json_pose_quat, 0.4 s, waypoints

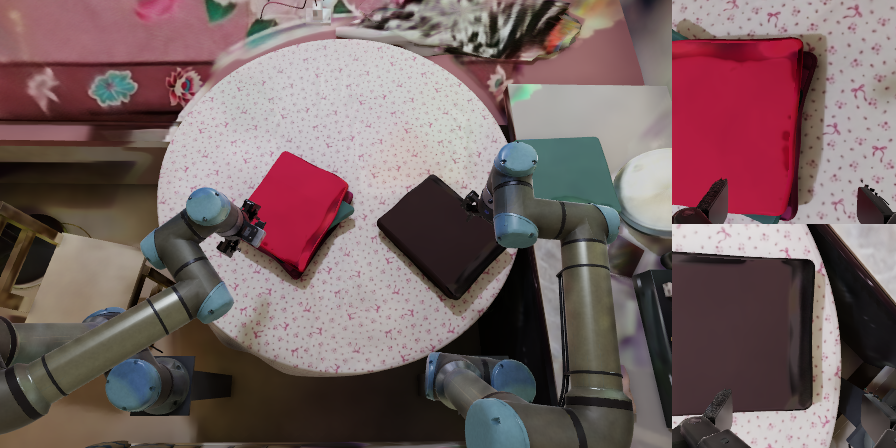R 370 -404 297, -12 -12 -99, -71 -68 17, 88. L 375 208 245, 15 -9 -98, -86 48 -17, 88. Camera -2 0 1355, 34 -2 -94, 0 -100 2
{"right": {"position": [0.370, -0.404, 0.297], "rotation": [0.080, 0.917, -0.389, -0.030], "gripper": 0.088}, "left": {"position": [0.375, 0.208, 0.245], "rotation": [0.043, -0.504, 0.859, -0.076], "gripper": 0.088}}

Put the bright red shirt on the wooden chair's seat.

{"right": {"gripper": 0.087}, "left": {"position": [0.366, 0.145, 0.106], "rotation": [0.044, -0.504, 0.859, -0.074]}}
